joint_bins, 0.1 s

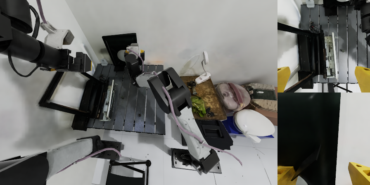R joints 38 146 99 46 37 1, 575 104 141, 100 4 -1, 4 -100 -2, 70. L joints 13 78 99 -84 6 12, 276 282 317, 46 1 -89, 1 -100 -1, 94. Camera 43 -2 580, 46 10 -88, 10 -99 -7

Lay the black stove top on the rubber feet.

128 127 127 128 127 128 191 128 128 128 128 128 128 255
